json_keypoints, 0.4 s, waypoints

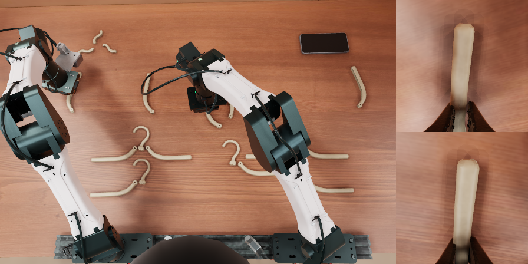R 390 10 14, 0 -1 -100, 15 -99 1, 11. L 455 423 14, 8 -3 -100, -28 -96 1, 11. Camera 13 11 930, 31 3 -95, 0 -100 -3
{"right": {"points": [389.9, 10.6, 133.5, 387.6, 25.1, 13.4, 392.2, -5.6, 13.7]}, "left": {"points": [445.3, 426.6, 133.1, 450.8, 408.1, 13.6, 459.4, 437.8, 13.4]}}

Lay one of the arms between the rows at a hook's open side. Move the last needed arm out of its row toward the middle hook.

{"right": {"points": [389.7, 9.7, 184.4, 392.9, 22.8, 64.7, 398.6, 3.6, 64.4]}, "left": {"points": [447.1, 420.2, 184.9, 460.9, 410.1, 65.8, 465.0, 429.6, 66.2]}}
